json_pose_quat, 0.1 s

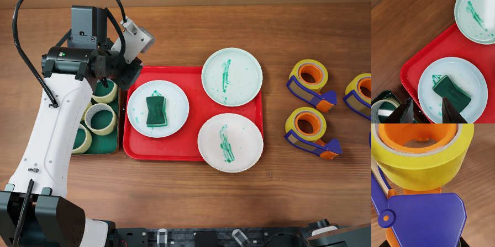R 155 -480 100, 61 -26 -74, -37 -93 2, 39. L 399 164 246, 47 -33 -82, -66 -75 -8, 25. Camera 27 36 890, 33 1 -94, 0 -100 -2
{"right": {"position": [0.155, -0.480, 0.100], "rotation": [0.079, 0.918, -0.172, 0.349], "gripper": 0.039}, "left": {"position": [0.399, 0.164, 0.246], "rotation": [0.069, 0.887, -0.350, 0.294], "gripper": 0.025}}

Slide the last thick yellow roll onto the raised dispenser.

{"right": {"position": [0.150, -0.466, 0.066], "rotation": [0.057, 0.912, -0.176, 0.366], "gripper": 0.000}, "left": {"position": [0.399, 0.163, 0.246], "rotation": [0.070, 0.887, -0.350, 0.293], "gripper": 0.026}}
